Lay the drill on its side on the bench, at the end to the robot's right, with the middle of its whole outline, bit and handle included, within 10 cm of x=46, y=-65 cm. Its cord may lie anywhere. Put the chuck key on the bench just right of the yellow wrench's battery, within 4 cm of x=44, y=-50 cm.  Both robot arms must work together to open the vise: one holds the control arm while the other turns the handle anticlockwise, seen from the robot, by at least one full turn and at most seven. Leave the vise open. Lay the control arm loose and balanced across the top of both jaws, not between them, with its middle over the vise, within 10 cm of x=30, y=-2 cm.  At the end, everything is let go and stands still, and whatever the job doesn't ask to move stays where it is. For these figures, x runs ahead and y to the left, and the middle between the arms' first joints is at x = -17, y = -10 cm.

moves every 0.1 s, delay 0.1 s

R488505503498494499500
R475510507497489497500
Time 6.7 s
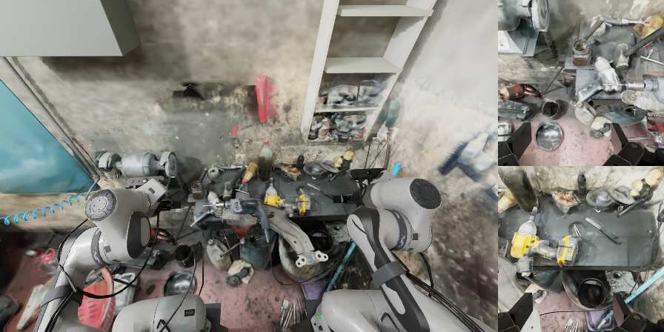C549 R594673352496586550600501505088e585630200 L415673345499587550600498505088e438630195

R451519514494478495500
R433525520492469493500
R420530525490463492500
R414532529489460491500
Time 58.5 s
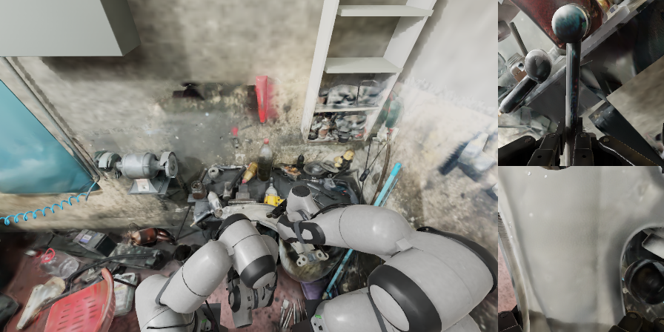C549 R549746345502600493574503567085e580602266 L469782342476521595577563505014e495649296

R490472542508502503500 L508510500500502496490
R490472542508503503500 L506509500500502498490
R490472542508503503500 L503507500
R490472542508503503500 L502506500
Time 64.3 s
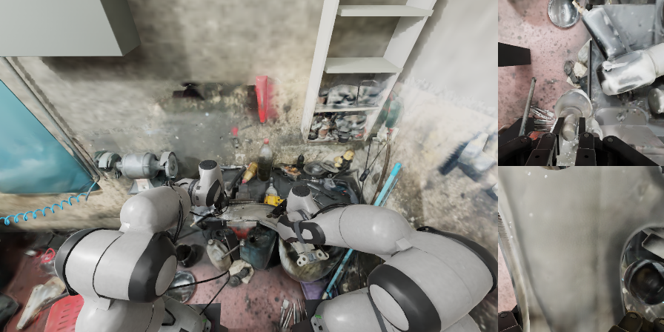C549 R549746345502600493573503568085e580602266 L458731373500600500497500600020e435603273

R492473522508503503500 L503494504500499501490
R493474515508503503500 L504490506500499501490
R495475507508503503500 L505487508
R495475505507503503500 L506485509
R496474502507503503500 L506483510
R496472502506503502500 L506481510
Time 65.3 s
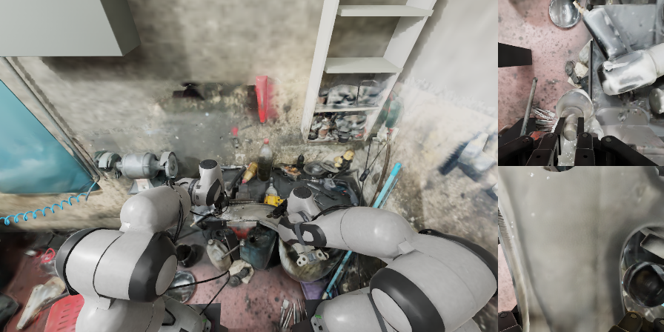C549 R548745345501600495573502568085e580602265 L458731373500600499497501600017e435603273

R496465505505503502500 L505474507
R496466505504503501500 L505474507
R496466505504503501500 L505474507
R496466505504503501500 L505474507
R496467505504503501500 L505474507
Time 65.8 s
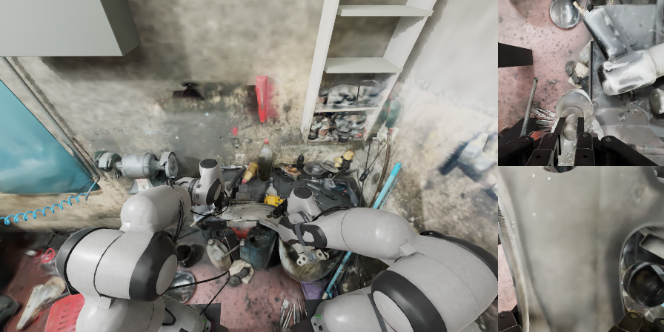C549 R548745345501600495573502568085e580602264 L458731373500600499497501600017e435603273

R496467505504503501500 L505474507
R495468507505503501500 L504476507
R495471509505502502500 L502484506503499500490
R494476510505501502500 L501493506503499500490
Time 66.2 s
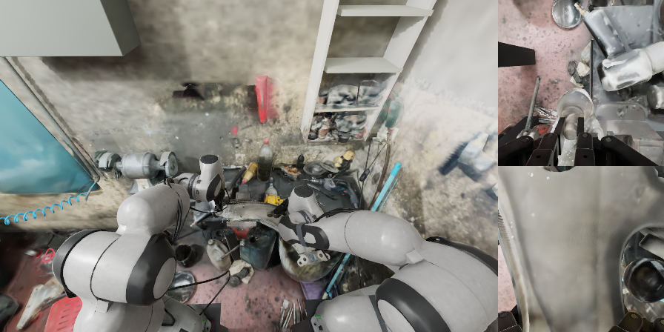C549 R549742344501600495575502566085e581602260 L459725373500600498498502600017e435603272

R494483509504501502500 L500500505
R494490506 L499510499
R493495503 L498517495
R494498503 L498518494
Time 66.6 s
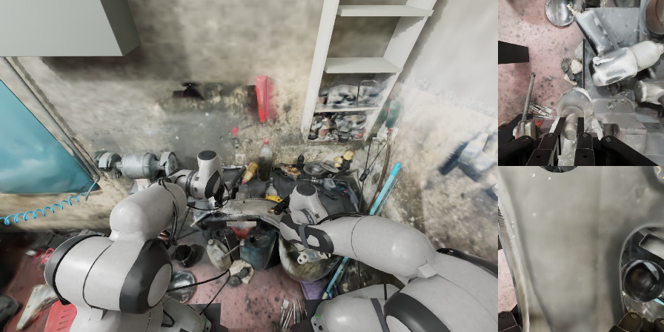C549 R549737346500600499575501566085e582602256 L460720376501600502497499600017e434602269

R494499503 L499516495
R495498505 L500512497
R497498506 L501508499
R497498507 L502503499
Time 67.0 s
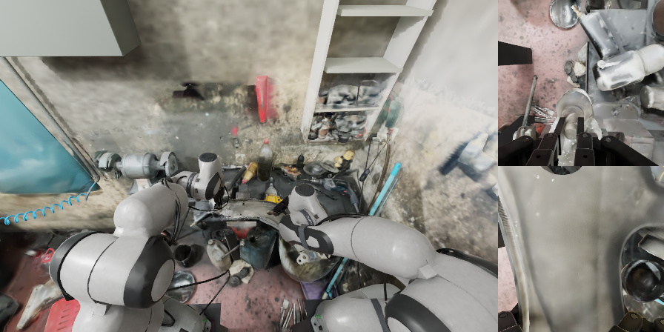C549 R548737345501600498575501567085e582602255 L459724375500600499496501600017e434603271

R498497507 L503501499
R498497507 L503500499
R498497507 L503500499
R497486508 L501488500
R496475508 L500476500
R484472509501505501500 L492472514501505500490
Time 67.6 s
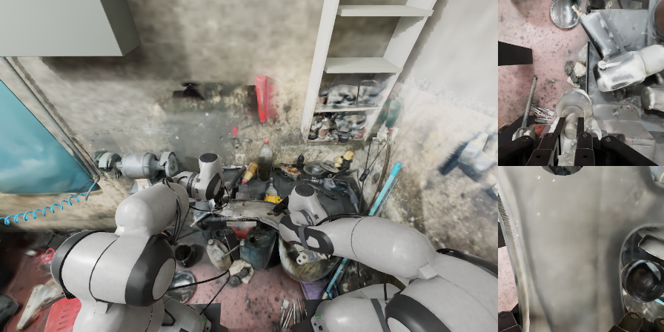C549 R548737345501600498575501567085e582602255 L459724375500600499496501600017e435603272

R472471510502509501500 L483469526501509500490
R458478511502513501500 L475475540500513500490
R449487511501516501500 L469484548499516500490
R444494512499518501500 L468492553498517500490
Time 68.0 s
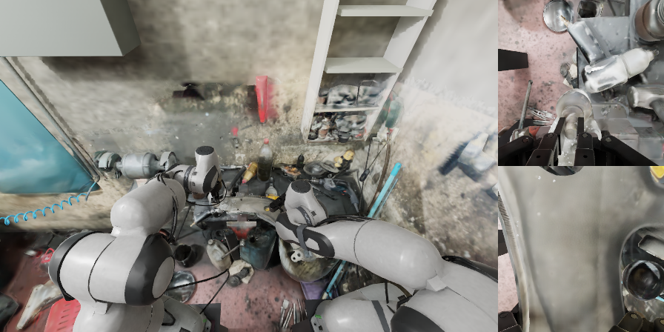C549 R541730346500600500579500562085e583602252 L454717382499600502502498600017e434603273

R444500513498518501500 L468497556498518500490
R445503516497518501500 L470500557497518499490
R446505518497518501500 L471500558497519499490
R453509518497516501500 L475503551498517499490
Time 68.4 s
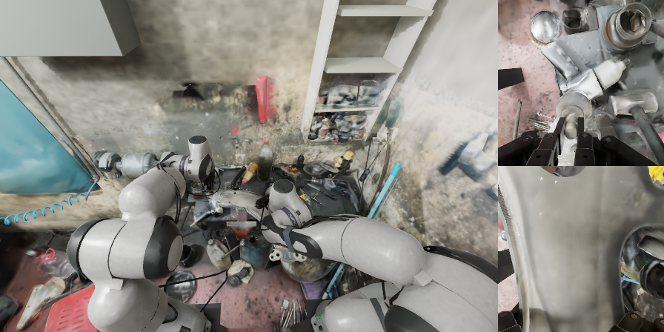C549 R525728346500600502587499548085e579602256 L445716395498600502517499599017e435606282

R460513517497514500500 L479506545498515499490
R476519516498510500500 L486512531499510498490
R489524515499506500500 L491515520499507498490
R497524514499504499500 L494515513499504498490
